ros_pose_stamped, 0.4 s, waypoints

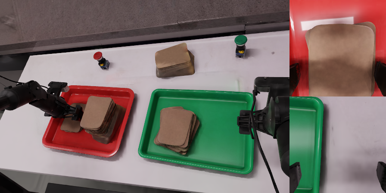R 257 -301 130, 35 -1 -93, -4 -100 0, 99. L 325 357 25, 11 -1 -99, -11 -99 0, 99. Camera 10 -212 716, 46 34 -82, 14 -94 -31
right_pose: {position: {x: 0.2572, y: -0.3006, z: 0.1303}, orientation: {x: 0.983, y: -0.021, z: 0.180, w: 0.004}}
right_gripper: {position: 0.0992}
left_pose: {position: {x: 0.3252, y: 0.3574, z: 0.0246}, orientation: {x: 0.997, y: -0.057, z: 0.053, w: 0.003}}
left_gripper: {position: 0.0994}

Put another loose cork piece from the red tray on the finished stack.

right_pose: {position: {x: 0.2572, y: -0.3006, z: 0.1302}, orientation: {x: 0.983, y: -0.021, z: 0.180, w: 0.004}}
right_gripper: {position: 0.0997}
left_pose: {position: {x: 0.3224, y: 0.3553, z: 0.0207}, orientation: {x: 0.997, y: -0.063, z: 0.048, w: -0.001}}
left_gripper: {position: 0.0998}
